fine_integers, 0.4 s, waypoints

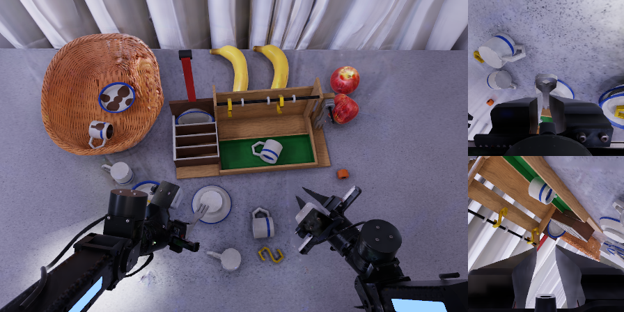R 352 -154 120, 83 45 -34, -56 63 -54, 22. L 315 95 73, 28 -54 -80, 46 80 -38, 9. Camera 156 18 804, 40 -5 -92, -9 -100 1
35183,-15420,11988,-10091,16292,-747,2173,31489,9477,7332,5457,25925,-6918,919

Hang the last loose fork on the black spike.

36953,-12799,11789,-10374,15238,-502,2238,35781,304,10543,-84,29259,-12523,0
